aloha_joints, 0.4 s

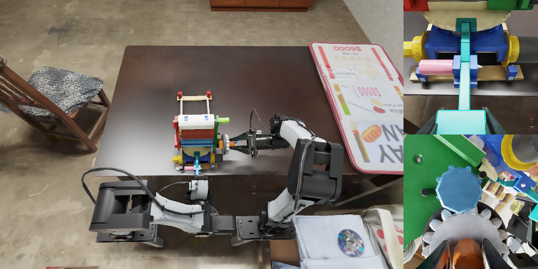R joints -9 96 56 -62 -73 38, 270 -131 157, 10 96 -28, -78 -10 -61, 27. L joints -91 101 48 -43 -63 -96, 147 -3 73, 89 3 -45, 4 -100 0, 29. Camera -98 -2 843, 51 -2 -86, -2 -100 2
[-1.581, 1.770, 0.839, -0.742, -1.100, -1.680, 0.30, -0.155, 1.669, 0.975, -1.075, -1.280, 0.670, 0.28]

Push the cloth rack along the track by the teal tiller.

[-1.581, 1.770, 0.839, -0.742, -1.100, -1.680, 0.00, -0.177, 1.653, 0.888, -1.037, -1.267, 0.197, 0.28]
